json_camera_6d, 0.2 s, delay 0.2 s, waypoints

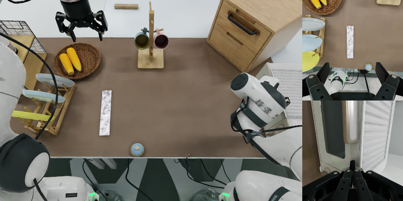R 569 44 862, 76 32 57, 65 -36 -67, 0. L -218 -211 675, -2 48 88, 100 -5 5, 88. Camera 949, 1 -48 -88
{"right": {"position": [0.569, 0.044, 0.862], "rotation": [0.013, -0.878, 0.478, 0.649, -0.357, -0.672], "gripper": 0.000}, "left": {"position": [-0.218, -0.211, 0.675], "rotation": [-0.070, -0.875, 0.480, 0.997, -0.051, 0.052], "gripper": 0.088}}

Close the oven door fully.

{"right": {"position": [0.549, 0.037, 0.853], "rotation": [0.025, -0.875, 0.483, 0.644, -0.356, -0.677], "gripper": 0.004}, "left": {"position": [-0.213, -0.217, 0.674], "rotation": [-0.058, -0.872, 0.486, 0.998, -0.045, 0.038], "gripper": 0.088}}
